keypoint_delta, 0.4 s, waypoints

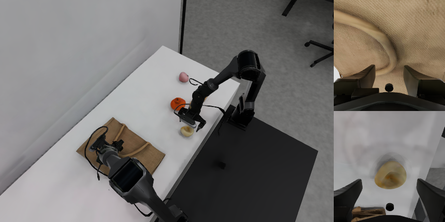R 118 951 475, -15 97 -21, 81 0 -58, 98. L -271 944 324, -15 92 37, -68 18 -71, 47. Camera 1021, 0 86 51, 100 0 0

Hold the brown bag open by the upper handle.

R494543491497500502505500497 L501536499501498506496500500
